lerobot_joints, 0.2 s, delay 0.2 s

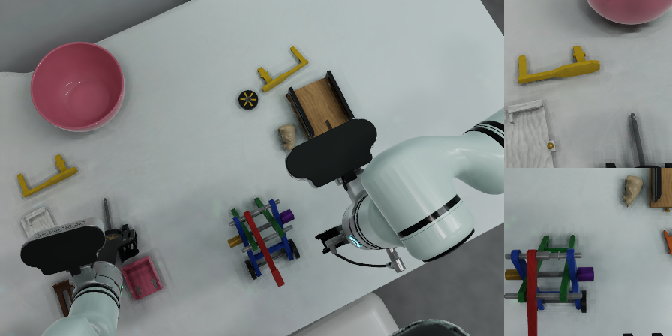R joints 54 93 -137 -123 58 100 97, 207 -121 155, 8 0 -100, -2 -100 -1, 17. L joints -30 -93 156 86 -7 -44 -77, 374 177 19, 52 -12 -85, -21 -98 0, 44. Camera 171 35 949, 21 -11 -97, -47 -88 0
{"right_j1.pos": 53.9, "right_j2.pos": 93.0, "right_j3.pos": -137.1, "right_j4.pos": -122.8, "right_j5.pos": 58.0, "right_j6.pos": 99.6, "right_j7.pos": 97.3, "right_grip.pos": 28, "left_j1.pos": -30.3, "left_j2.pos": -92.8, "left_j3.pos": 155.6, "left_j4.pos": 85.6, "left_j5.pos": -7.5, "left_j6.pos": -44.1, "left_j7.pos": -77.2, "left_grip.pos": 71}

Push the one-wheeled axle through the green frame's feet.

{"right_j1.pos": 53.9, "right_j2.pos": 93.0, "right_j3.pos": -137.1, "right_j4.pos": -122.8, "right_j5.pos": 58.0, "right_j6.pos": 99.6, "right_j7.pos": 97.3, "right_grip.pos": 28, "left_j1.pos": -30.7, "left_j2.pos": -93.2, "left_j3.pos": 155.8, "left_j4.pos": 85.6, "left_j5.pos": -7.5, "left_j6.pos": -44.6, "left_j7.pos": -77.1, "left_grip.pos": 0}
